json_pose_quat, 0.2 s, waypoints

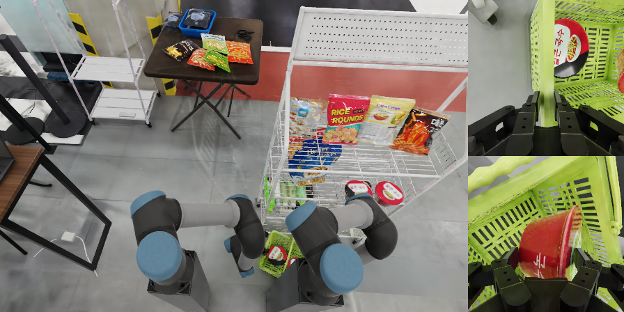R 205 -388 184, -30 40 -87, -52 69 50, 69. L 256 -134 188, -15 -35 -93, -36 -85 38, 17. Camera -165 48 1849, 56 2 -83, 6 -100 2
{"right": {"position": [0.205, -0.388, 0.184], "rotation": [0.082, 0.304, -0.917, -0.246], "gripper": 0.069}, "left": {"position": [0.256, -0.134, 0.188], "rotation": [0.187, 0.962, -0.193, -0.038], "gripper": 0.017}}

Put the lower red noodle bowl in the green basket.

{"right": {"position": [0.205, -0.388, 0.180], "rotation": [0.081, 0.303, -0.917, -0.246], "gripper": 0.029}, "left": {"position": [0.256, -0.135, 0.188], "rotation": [0.188, 0.962, -0.194, -0.038], "gripper": 0.000}}
